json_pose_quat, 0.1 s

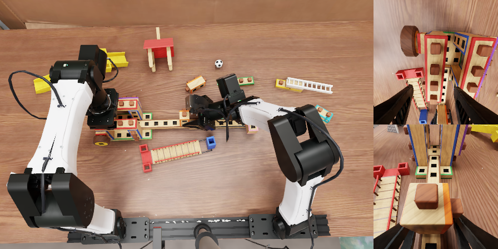R 341 32 56, -1 87 -49, 100 1 0, 43. L 302 248 171, 0 0 -100, 100 1 0, 53. Camera 27 32 872, 34 0 -94, -2 -100 -1
{"right": {"position": [0.341, 0.032, 0.056], "rotation": [0.359, -0.605, -0.614, -0.357], "gripper": 0.043}, "left": {"position": [0.302, 0.248, 0.171], "rotation": [0.000, 0.704, 0.711, -0.002], "gripper": 0.053}}

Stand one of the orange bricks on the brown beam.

{"right": {"position": [0.342, 0.030, 0.049], "rotation": [0.350, -0.613, -0.616, -0.350], "gripper": 0.000}, "left": {"rotation": [0.000, 0.704, 0.710, -0.001]}}
